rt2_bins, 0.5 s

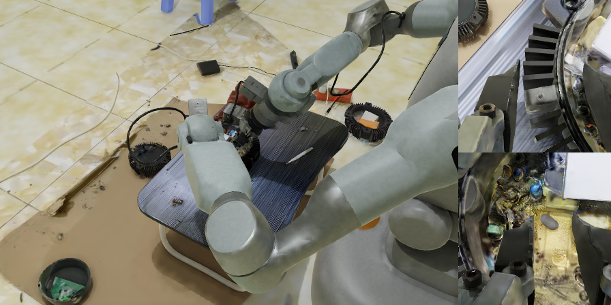R 500 21 49, 52 7 -85, 12 -99 -1, 21. L 571 46 53, 39 -55 -74, -81 -59 1, 36. Camera 45 788 938, 35 -61 -71, -86 -51 1

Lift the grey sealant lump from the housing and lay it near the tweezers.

0 128 127 127 128 128 128 197 128 127 127 129 128 127 255
